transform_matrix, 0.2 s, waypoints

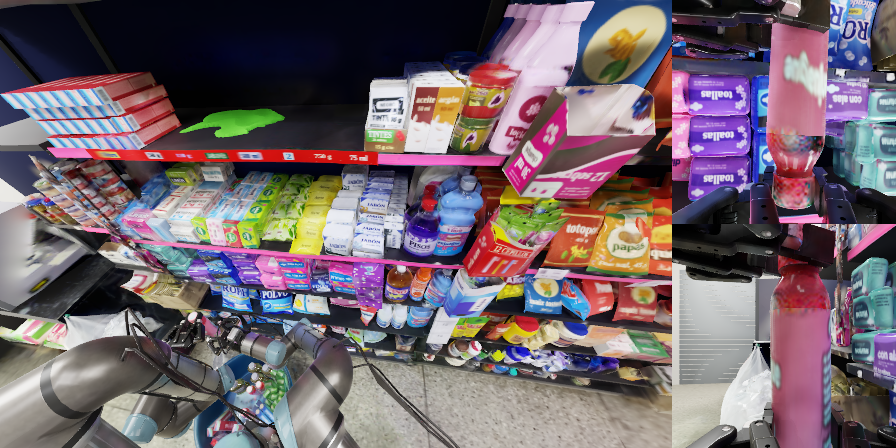R 312 601 897, 14 99 0, 99 -14 0, 44. L 314 597 1024, 98 20 -9, -20 98 0, 33. Camera 80 -16 1773, 69 16 -70, 15 -99 -8
right matrix: 0.002 0.989 0.145 0.312 -0.003 -0.145 0.989 0.601 1.000 -0.002 0.002 0.897; gripper: 0.044
left matrix: -0.085 -0.196 0.977 0.314 -0.015 0.981 0.196 0.597 -0.996 0.002 -0.086 1.024; gripper: 0.033

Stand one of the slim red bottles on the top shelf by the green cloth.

right matrix: 0.002 0.989 0.145 0.312 -0.003 -0.145 0.989 0.601 1.000 -0.002 0.003 0.897; gripper: 0.013
left matrix: -0.083 -0.196 0.977 0.314 -0.014 0.981 0.196 0.597 -0.996 0.003 -0.084 1.024; gripper: 0.000
